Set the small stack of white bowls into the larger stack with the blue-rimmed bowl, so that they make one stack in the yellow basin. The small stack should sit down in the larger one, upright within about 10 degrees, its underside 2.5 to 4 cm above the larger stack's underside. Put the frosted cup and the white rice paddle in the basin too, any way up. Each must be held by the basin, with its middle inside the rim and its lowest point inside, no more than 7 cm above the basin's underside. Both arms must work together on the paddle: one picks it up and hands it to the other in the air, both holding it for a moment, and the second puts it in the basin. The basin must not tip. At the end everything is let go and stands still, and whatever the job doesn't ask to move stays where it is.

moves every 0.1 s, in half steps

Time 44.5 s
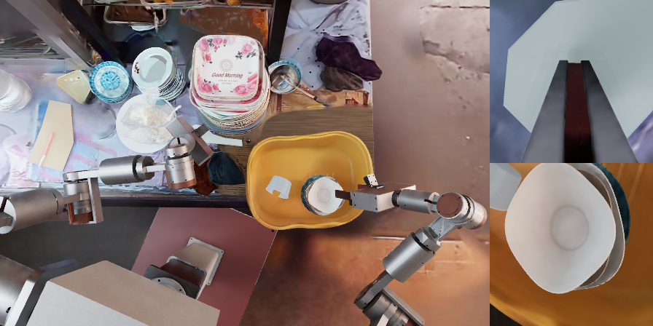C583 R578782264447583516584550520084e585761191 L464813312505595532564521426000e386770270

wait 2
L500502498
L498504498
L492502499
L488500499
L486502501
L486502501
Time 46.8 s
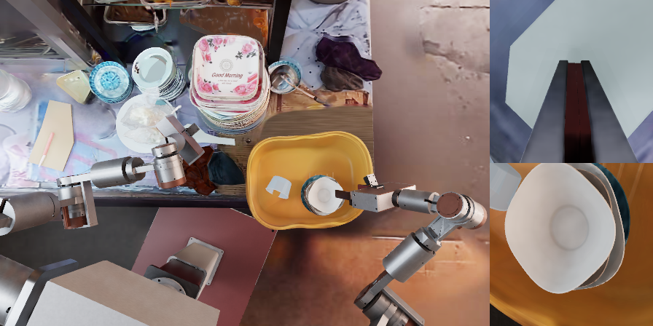C583 R578782264447583516584550520084e585761191 L457812313506595532564521426000e381773267

L494502501
L494502499
L494502499
L492502501
L494502499
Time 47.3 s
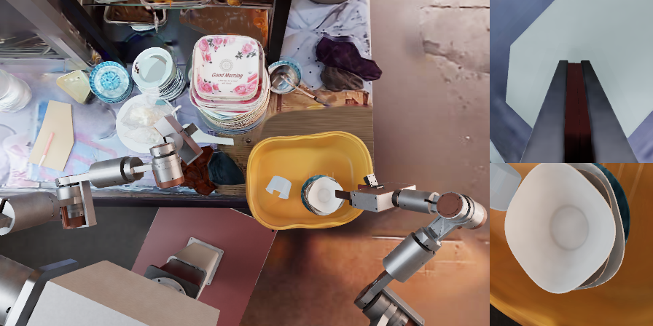C583 R578782264447583516584550520084e585761191 L456813313506595532564521426000e380773267

L496500498
hold
hold
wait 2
L500490500
L500480500
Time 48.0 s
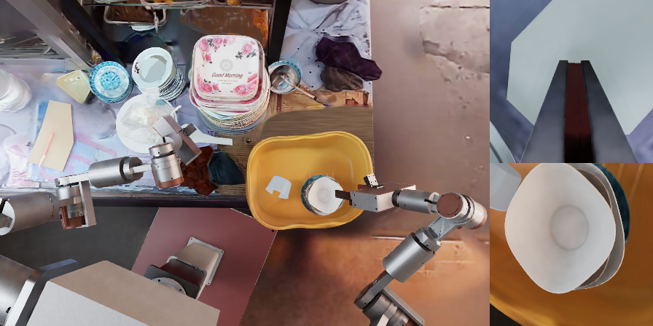C583 R578782264447583516584550520084e585761191 L454812313505595531564521426000e380773268

L500482500498506500514
L502486500496512500508
L500486502496518500511
L498482502494522501509
L498484502492528501517
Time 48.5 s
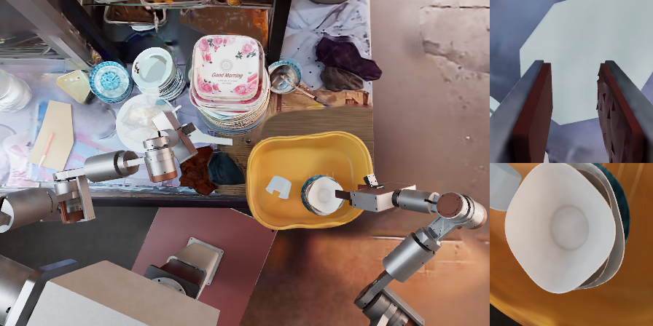C583 R578782264447583516584550520084e585761191 L455808312509596525551518416023e379771272

L500486500490530501513
L500490500490530503515
L500492500492532501511
L500492502492530501515
L500492502490530501512
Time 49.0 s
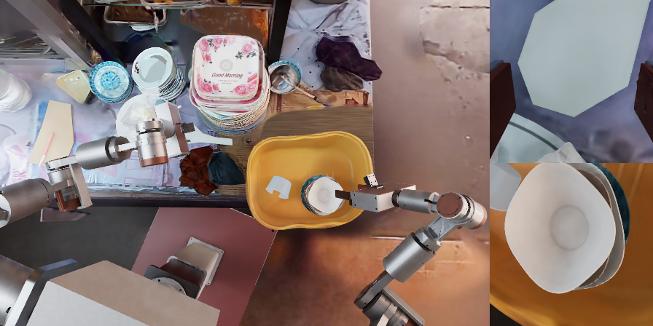C583 R578782264447583516584550520084e585761191 L455805312513598513523510403052e376767280

L500492502490532501515
L500492500492530501511
L500492500492530501515e500484520
L500494500490530501512
L500494500492526501511
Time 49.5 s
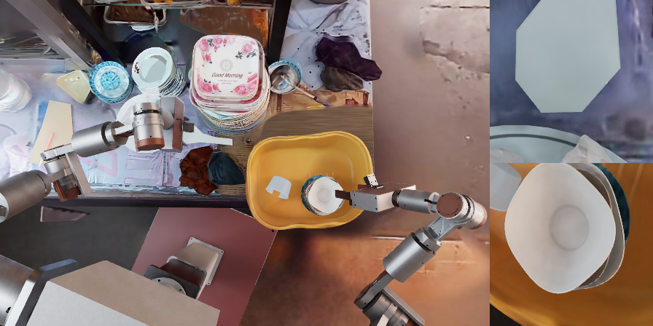C583 R578782264447583516584550520084e585761191 L455804312515599501493502400079e375763286

L500494502494522501507
L500498502496510500500
hold
hold
hold
L502508500500502500500
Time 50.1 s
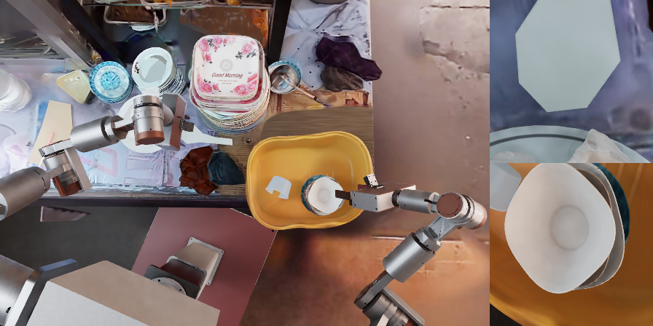C583 R578782264447583516584550520084e585761191 L455803313514599498486500401084e374761289

L504518502
L502514502
L500512502500502500500
L502516502500504500500
L502516502
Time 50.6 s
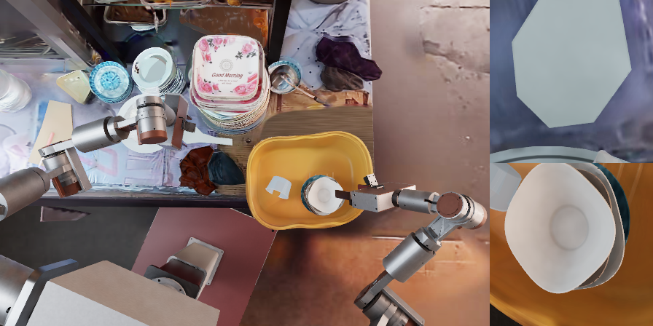C583 R578782264447583516584550520084e585761191 L456807313514599497484499401084e374762288

L500508500
L500508500
L502512502
L502512502
L500510500502502500500
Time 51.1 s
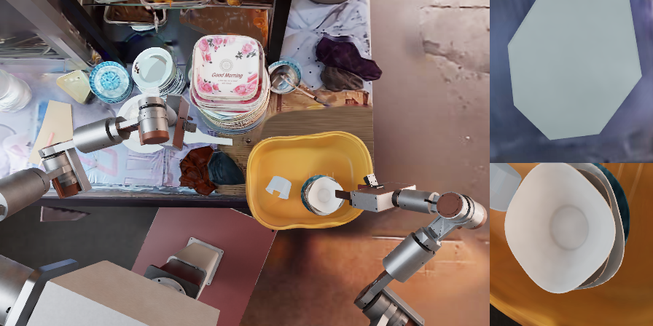C583 R578782264447583516584550520084e585761191 L456810313514599497484500401084e374762288

L500506500
L500508500
L500508502
L500508500
L500506500
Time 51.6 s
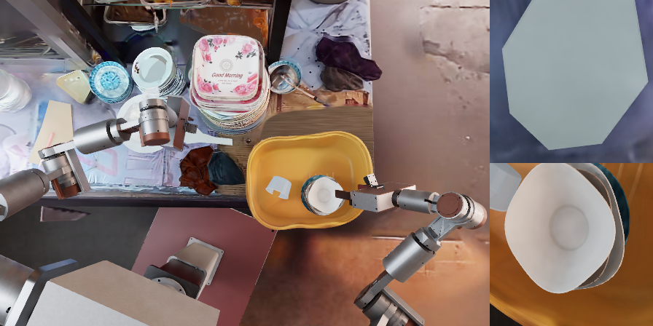C583 R578782264447583516584550520084e585761191 L456812313514599498484500401084e373763287

L500506500
hold
L500504500
L500504500
L500504500
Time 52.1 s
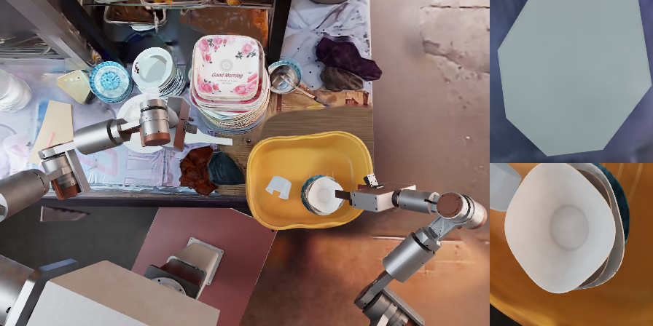C583 R578782264447583516584550520084e585761191 L456813313514599498484500401084e373763287

L500504500
L500506500
L500504500
L500502500
L500504500
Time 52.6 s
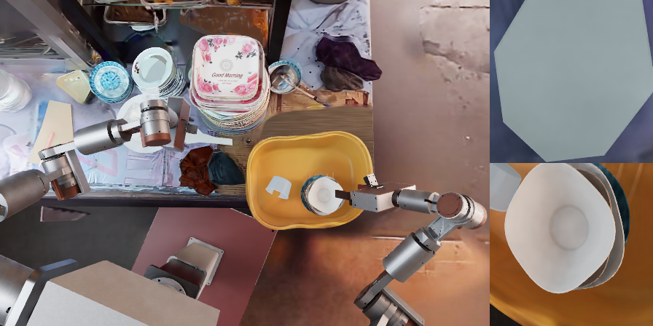C583 R578782264447583516584550520084e585761191 L456814313514599498484500401084e373763287

L500506500
L500506500
L500504500
hold
L500502500500500500460
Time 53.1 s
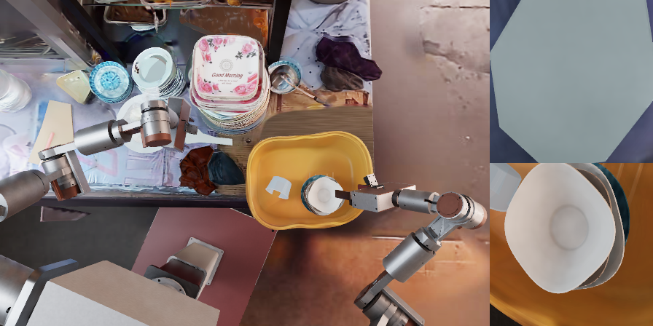C583 R578782264447583516584550520084e585761191 L456815313515599498484500401075e373763287

L500500502500500500460
L500498500498500500460
L500498500500500500460
L500498500500500500460
L498500500500500500460
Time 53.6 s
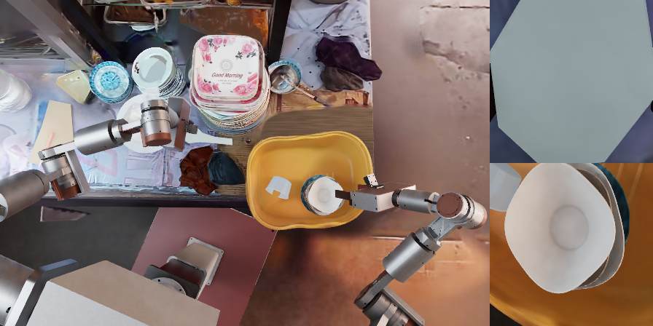C583 R578782264447583516584550520084e585761191 L456815313515599498484500401065e373763287

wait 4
L502492500
L504486500
L504482500
L504482500
L502480498
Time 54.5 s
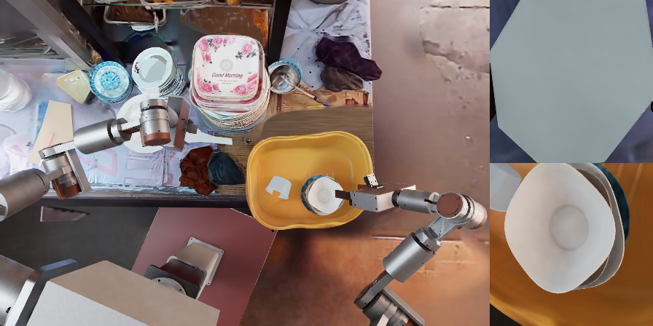C583 R578782264447583516584550520084e585761191 L456811313514599498483500401065e374762288

L502474496
L501474494
L501474494
L499474494
L499476492
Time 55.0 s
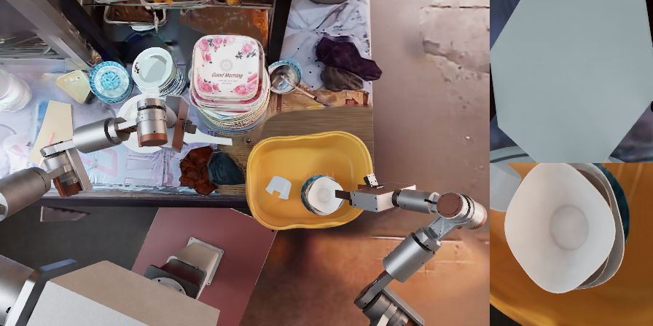C583 R578782264447583516584550520084e585761191 L457804312514599498483500401065e375761289

L499476492
L499474492
L499474492
L501474492
L502486496
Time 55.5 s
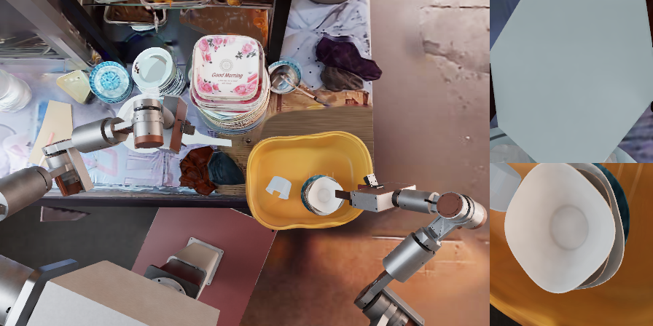C583 R578782264447583516584550520084e585761191 L456798309514599498484500401065e377760289

hold
hold
hold
L505496487e508500497
L519486454496496500490e523502490
L535474414490490501490e544506477
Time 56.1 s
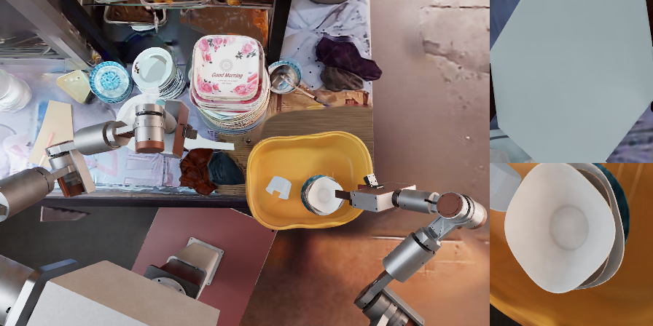C583 R578782264447583516584550520084e585761191 L459795303514599496487498401065e381760288

L544462385488488499490e559508466
L545454371488488499490e564508459
L539448373490488499490e564504459
L529448390492490499490e558500462
L519456414494492499490e547500467
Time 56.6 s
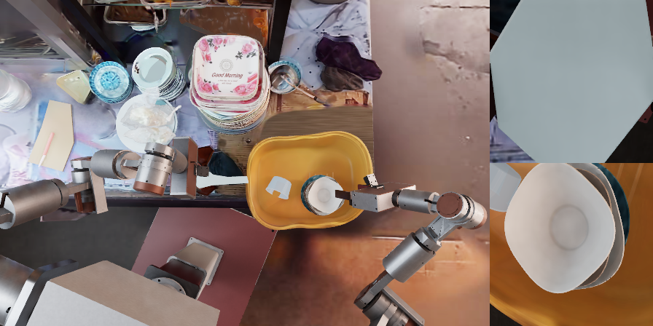C583 R578782264447583516584550520084e585761191 L469783272515598488499488401065e395762278

L509474449496494500490e528500479
L504490479e511500493
L502498496
hold
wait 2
R486498505502494500500e495500507
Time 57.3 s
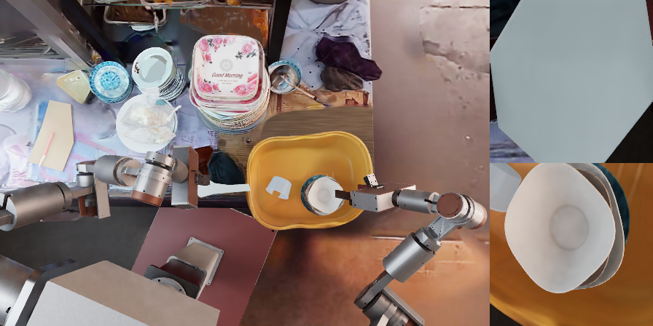C583 R578782264447583516584550521084e584761193 L470781267515598487501487401065e399762276

R446494520506478497500e482498524
R395486533509458493500e465494548
R353478540515440490500e449488568
R323470539519428488500e436482579
R312466528520420484500e428474584
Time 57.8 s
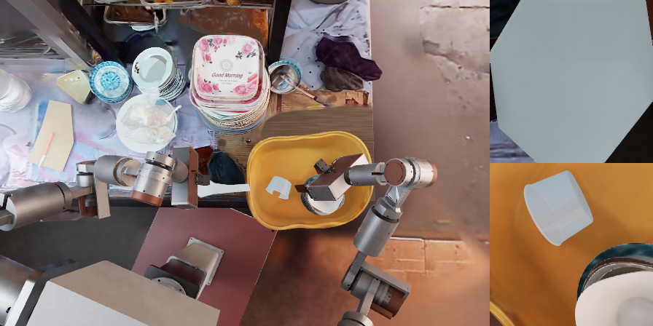C583 R543777272450587500566537565084e573758207 L470781267515598487501487401065e399762276

R314466514522416482500e426468582
R327468498522418480500e428464576
R347472484520422480500e431462566
R379480479516434480500e439466553
R416488481512450485500e456472539
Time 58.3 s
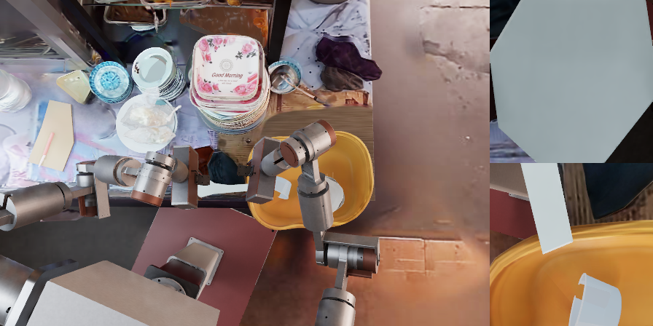C583 R503771270472595489511515598084e556749224 L470781267515598487501487401065e399762276

R450492487507470491500e472482523
R481496496502490496500e489492509
hold
hold
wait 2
R495526494e501516486
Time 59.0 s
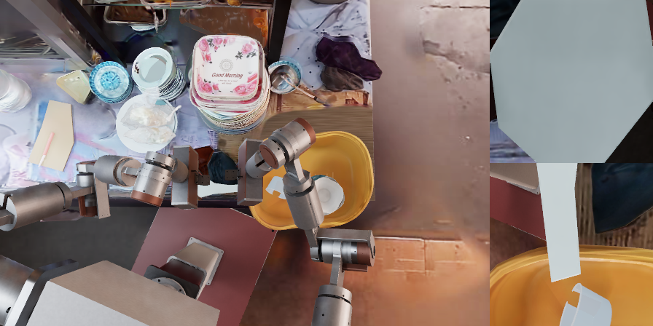C583 R499770269476596488502513599084e553748226 L470781267515598487501487401065e399762276

R486570485e502540464
R486578483e502544460
R495538490e500522478
R500508496
hold
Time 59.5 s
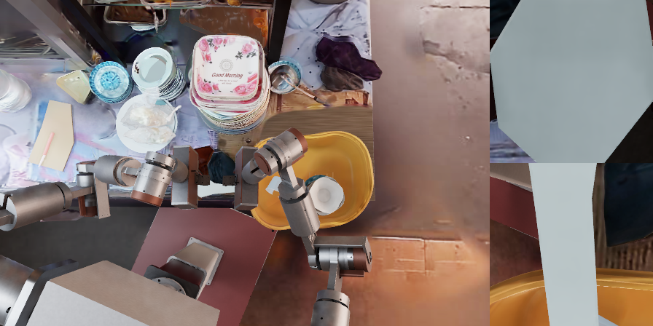C583 R497782266476596487502513599084e553754221 L470781267515598487501487401065e399762276

hold
hold
R500500500502500500460
R500500500502500500460
R500500500500500500460
R500500500500502500460
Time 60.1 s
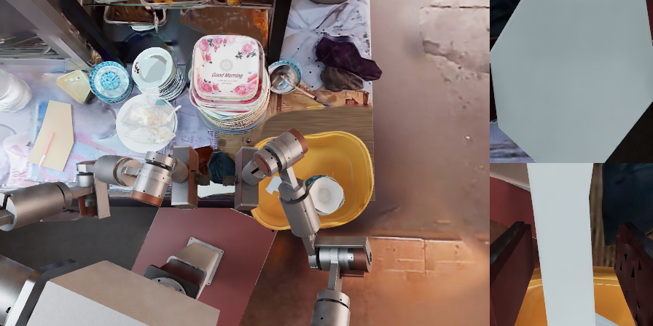C583 R497781266476596488502512599035e553754221 L470781267515598487501487401065e399762276

R500500500500502500466
R500500500500500500466
R500500500500500500466
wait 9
L500500500500500500520
L500500500500500500521
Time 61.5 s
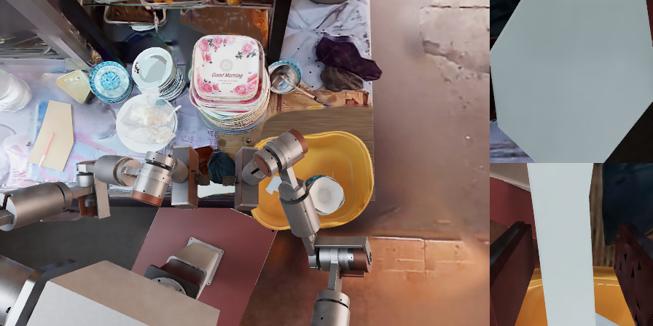C583 R497781266476596489502512599035e553754221 L470781267515598487501487401076e399761276

L500500500500502500516
hold
hold
hold
L498490502
L496478502
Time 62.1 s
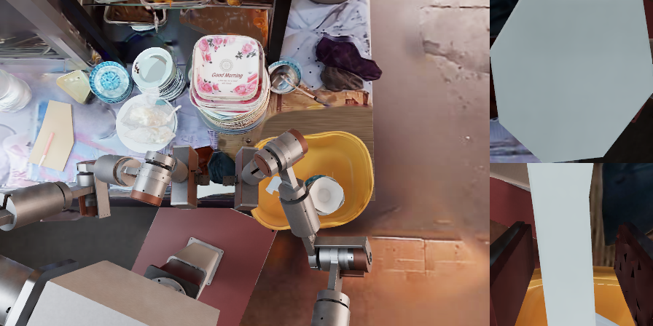C583 R497781266476596489502512599035e553754221 L469779267515598487500487401084e399761277

L496474502
L496474504
L496474504e503480526
L496472502e499478532
L496484504
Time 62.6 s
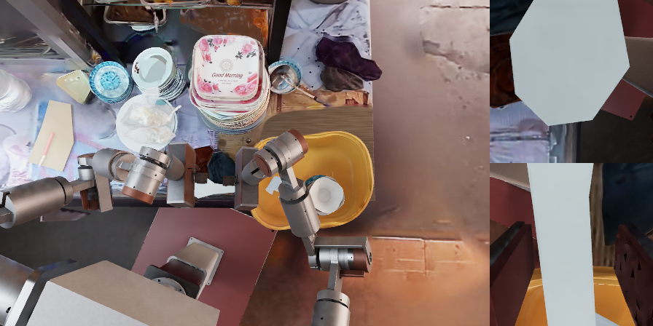C583 R497781266476596489502512599035e554754220 L469772268515598487500487401084e401757281

hold
hold
hold
R513504509e510498499
R551516529502498502490e536496496
R604526551506498503490e571494486
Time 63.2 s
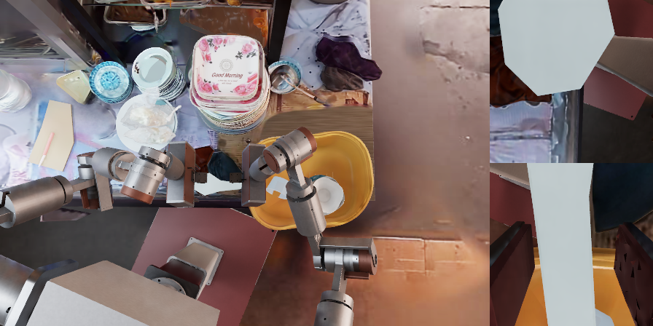C583 R505784270475596490501511599035e559753219 L468772268515598487500487401084e402756281

R652532566510502503490e596488480
R688532571512502501490e611480470
R708526565514502499490e613474464
R717518554518504498490e610472458
R703510537518504496490e596474456
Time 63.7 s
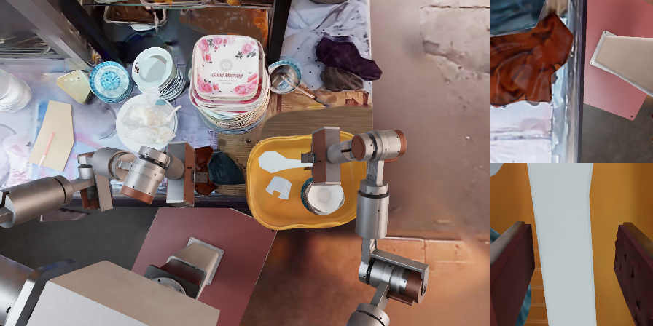C583 R556791287475597503501497600035e585748211 L468772268515598487500487401084e402756281

R661504521514504497490e571476464
R601500507508504497490e544484477
R538498502e517492492
R506500501
hold
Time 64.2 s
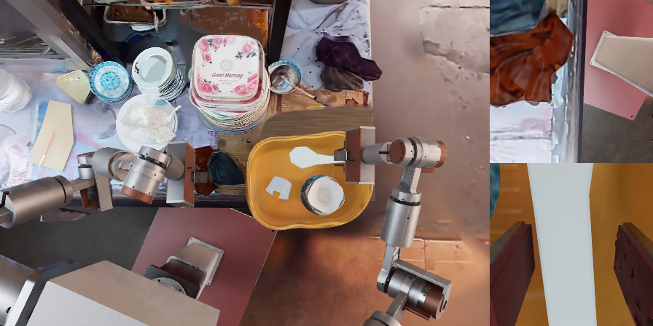C583 R574791289477597509503492600035e595745206 L468772268515598487500487401084e402756281

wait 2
R500510500
R500522500
R500526498
R500528498
R500526500e482516498
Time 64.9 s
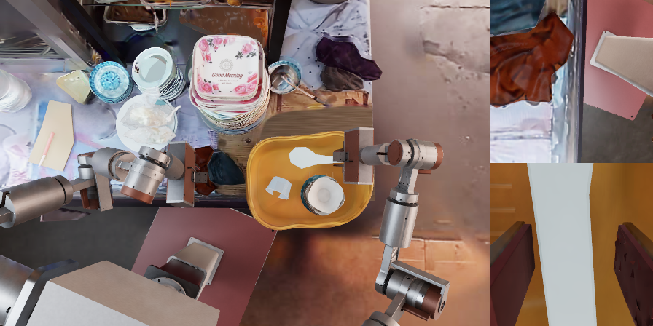C583 R574796289477597509503491600035e594747205 L468772268515598487500487401084e402756281

R498526500e480516498
R498526500
R500526500
R500526500
R500526500
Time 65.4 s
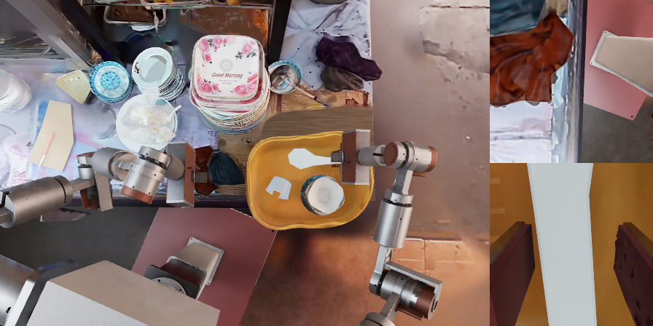C583 R574803289477597509503491600035e591750204 L468772268515598487500487401084e402756281

R500524498
R498524498
R498520500e484512500
R500516500e484510502
R498516498
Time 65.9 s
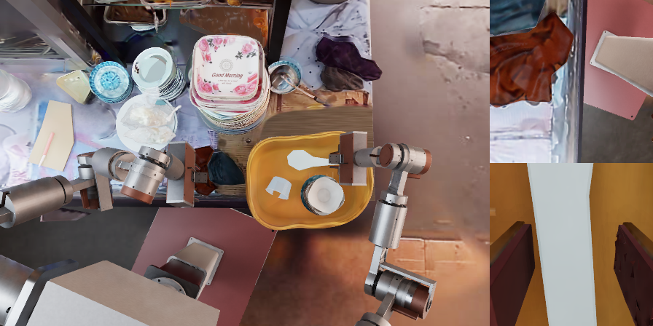C583 R574808289477597509503491600035e589753203 L468772268515598487500487401084e402756281

R500516500
R500516500
R500514500
R500508500500500500516
R500502500500500500516
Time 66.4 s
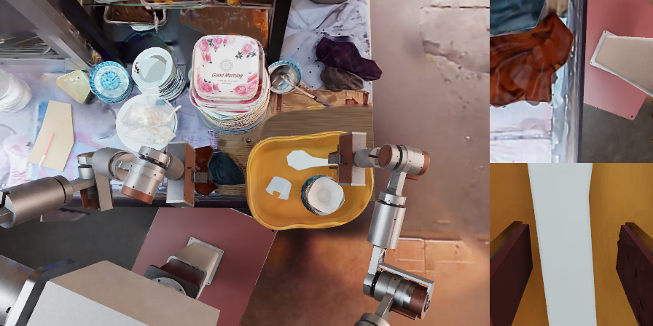C583 R574811289477597509503491600043e588753203 L468772268515598487500487401084e402756281

R500500500500500500512
hold
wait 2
R498492500
R498482500
R500478500
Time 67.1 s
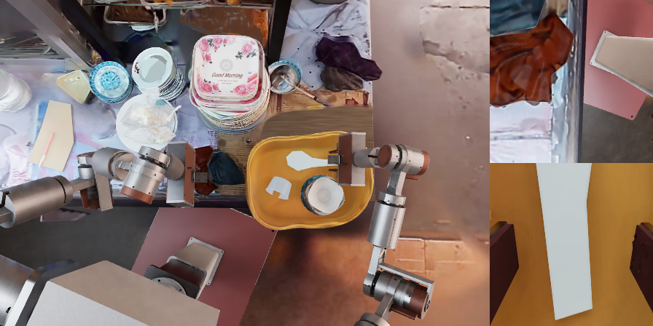C583 R574810289477597509502492600050e588753203 L468772268515598487500487401084e402756281

R502476500
R500476500
R500476500
R500476500
R500476502e493498509
